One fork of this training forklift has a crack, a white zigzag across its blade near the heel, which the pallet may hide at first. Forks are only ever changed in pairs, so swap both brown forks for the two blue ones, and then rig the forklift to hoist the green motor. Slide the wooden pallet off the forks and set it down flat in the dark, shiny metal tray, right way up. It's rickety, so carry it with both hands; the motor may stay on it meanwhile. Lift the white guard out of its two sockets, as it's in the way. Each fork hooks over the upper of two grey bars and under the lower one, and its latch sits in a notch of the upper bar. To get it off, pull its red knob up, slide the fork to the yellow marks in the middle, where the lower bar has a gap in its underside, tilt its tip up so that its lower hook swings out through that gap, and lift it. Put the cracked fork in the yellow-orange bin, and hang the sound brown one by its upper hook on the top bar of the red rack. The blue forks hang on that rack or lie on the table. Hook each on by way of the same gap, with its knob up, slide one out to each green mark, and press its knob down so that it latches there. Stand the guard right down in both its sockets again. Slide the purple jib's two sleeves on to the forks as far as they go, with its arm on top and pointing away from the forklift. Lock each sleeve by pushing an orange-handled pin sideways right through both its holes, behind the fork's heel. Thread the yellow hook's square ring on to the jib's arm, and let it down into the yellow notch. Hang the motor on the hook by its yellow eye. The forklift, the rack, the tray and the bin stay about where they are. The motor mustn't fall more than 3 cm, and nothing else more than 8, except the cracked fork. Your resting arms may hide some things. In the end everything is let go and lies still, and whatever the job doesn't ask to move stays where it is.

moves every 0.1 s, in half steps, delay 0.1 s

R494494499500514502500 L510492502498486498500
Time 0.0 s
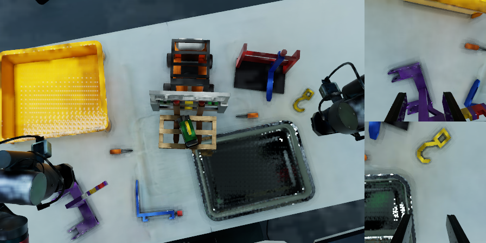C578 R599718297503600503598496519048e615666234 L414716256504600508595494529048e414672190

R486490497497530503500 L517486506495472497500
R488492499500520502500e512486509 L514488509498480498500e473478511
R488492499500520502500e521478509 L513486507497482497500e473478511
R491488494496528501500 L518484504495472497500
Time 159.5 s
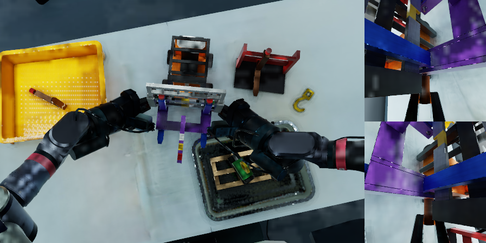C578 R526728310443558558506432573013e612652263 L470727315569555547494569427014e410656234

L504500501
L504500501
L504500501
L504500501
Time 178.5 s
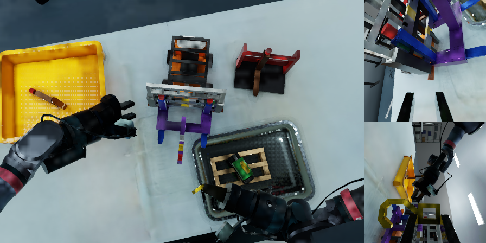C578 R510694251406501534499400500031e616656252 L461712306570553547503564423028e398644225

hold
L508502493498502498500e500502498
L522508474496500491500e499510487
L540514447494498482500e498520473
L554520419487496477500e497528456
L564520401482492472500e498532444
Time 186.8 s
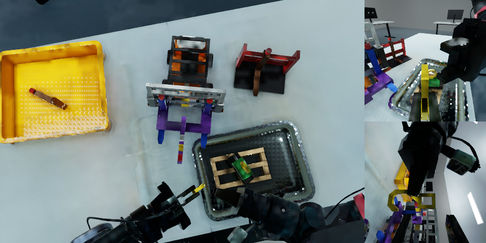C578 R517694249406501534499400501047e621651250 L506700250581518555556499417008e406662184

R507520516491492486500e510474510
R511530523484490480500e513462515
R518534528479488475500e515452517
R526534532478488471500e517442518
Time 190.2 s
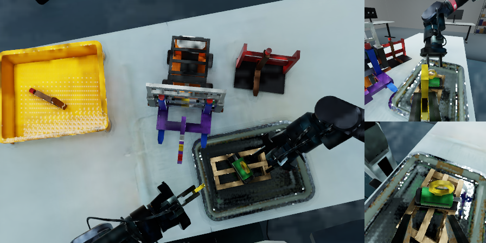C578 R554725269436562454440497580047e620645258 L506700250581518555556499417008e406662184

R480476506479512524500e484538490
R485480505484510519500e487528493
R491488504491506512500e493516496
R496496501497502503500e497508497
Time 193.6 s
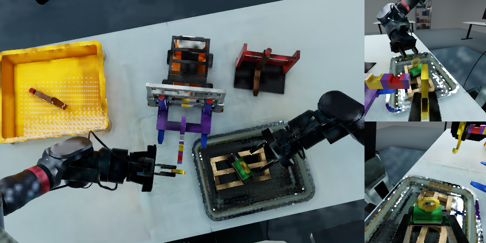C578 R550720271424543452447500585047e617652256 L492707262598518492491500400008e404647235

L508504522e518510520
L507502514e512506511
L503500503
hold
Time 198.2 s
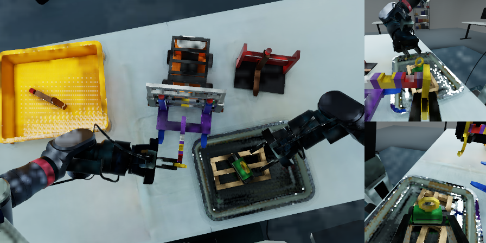C578 R550720271424543452447500585047e617652256 L493708266598518490490500401008e407648238

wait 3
L500500502
L499500504
L501500506
L501498504
L503498505
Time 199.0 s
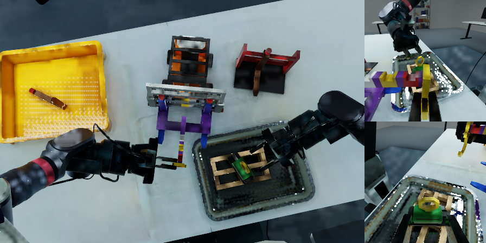C578 R550720271424543452447500585047e617652256 L493708266598518490490500401008e407648238

L501498504
L503498507
L503498505
L503498505
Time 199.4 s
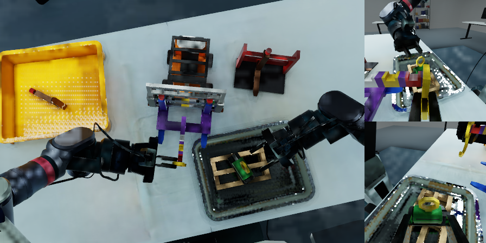C578 R550720271424543452447500585047e617652256 L493708267598518490490500401008e408648238

L501498506
L503498507
L503498505
L502498502
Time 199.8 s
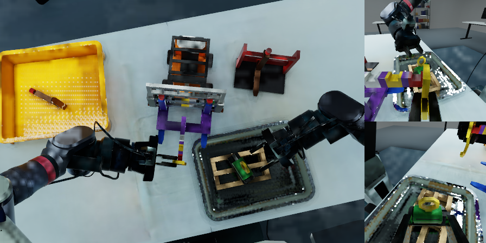C578 R550720271424543452447500585047e617652256 L493708268598518490490500401008e408648239

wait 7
L501498506
L501498513
L503498517
L503500517
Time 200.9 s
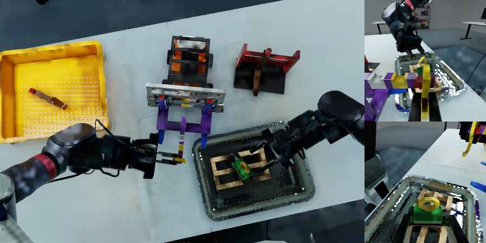C578 R550720271424543452447500585047e617652256 L493708270598518490490500401008e409648240

L501500513
L502500511
L502500511
L501498513
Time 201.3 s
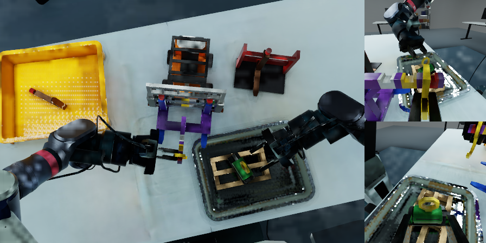C578 R550720271424543452447500585047e617652256 L494708273598518490490500401008e410649241

L500500508
L500500508
L501500506
L500500508
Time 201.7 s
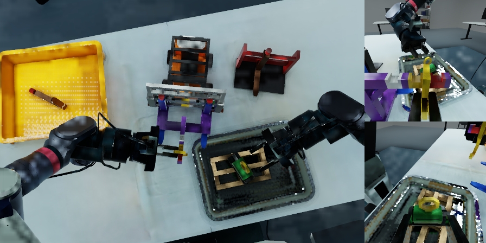C578 R550720271424543452447500585047e617652256 L494708274598518490490500401008e411649242

L500500508
L501500506
L501500504
hold
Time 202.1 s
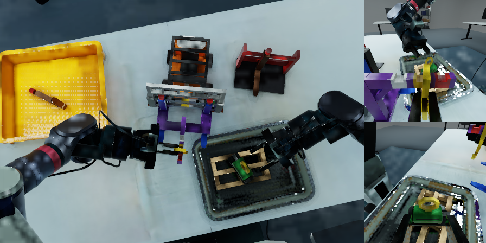C578 R550720271424543452447500585047e617652256 L494708276598518490490500401008e412649243

L501500504
L501502504
L501502504
L499502504
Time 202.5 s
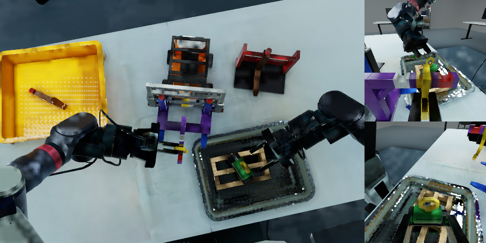C578 R550720271424543452447500585047e617652256 L494708277598518490490500401008e413649243

L499502504
L501502504
L502502502
L501502504
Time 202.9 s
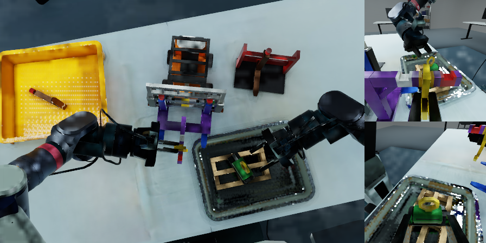C578 R550720271424543452447500585047e617652256 L494708277598518490490500401008e413650244

L502502502
L500504500
L500504500
L500504500
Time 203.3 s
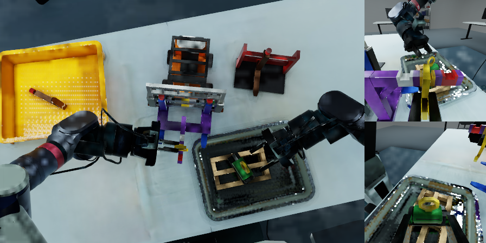C578 R550720271424543452447500585047e617652256 L494708278598518490489500401008e414650244

L498504498
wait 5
L498502498
L500502498500500500516
L500502500500500500516
L500500500500500500511
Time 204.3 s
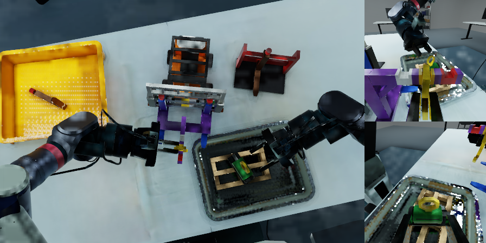C578 R550720271424543452447500585047e617652256 L494709278598518490490500401016e414651244

hold
hold
hold
L490494500
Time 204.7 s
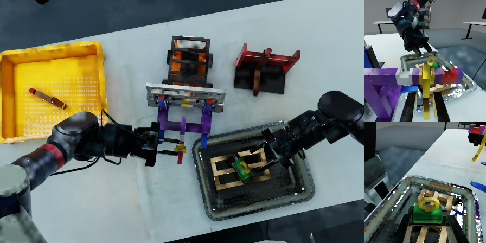C578 R550720271424543452447500585047e617652256 L494709278598518490490500401022e414650244

L479490502
L474488505
L468474505
L458462507
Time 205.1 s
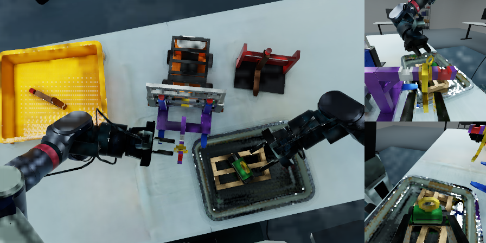C578 R550720271424543452447500585047e617652256 L490707278598518490489500401022e412648243

L445446509
L439436509
L461460508
L489488504
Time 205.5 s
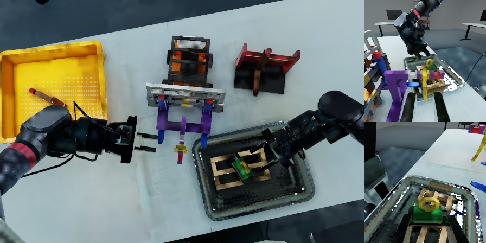C578 R550720271424543452447500585047e617652256 L479697279598518490490500401022e406641241

hold
hold
hold
R484514490e495510497
R451534469e485528493
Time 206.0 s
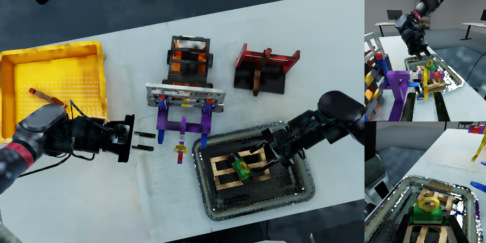C578 R549721270424543452447500585047e617653256 L479696279598518490490500401022e405640240

R441536461e483530492
R468516477e491516496
R495502495
hold
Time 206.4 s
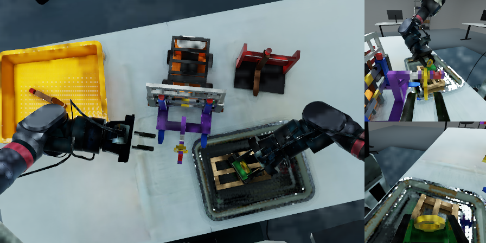C578 R541726265423543452447500585047e614657255 L479696279598518490490500401022e405640240

hold
hold
R502500500500500498460
R502500500500500498460
R502502500500500500463
